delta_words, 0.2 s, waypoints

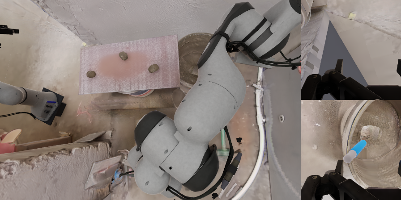R 224 759 321, -22 97 5, -96 -23 17, 89. L -914 652 532, 19 88 44, -92 1 39, 89. Camera 1168, -20 97 16, 98 20 0

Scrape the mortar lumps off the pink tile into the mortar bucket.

R right 15 down 24 away 22 ccw 2 tipleft 5
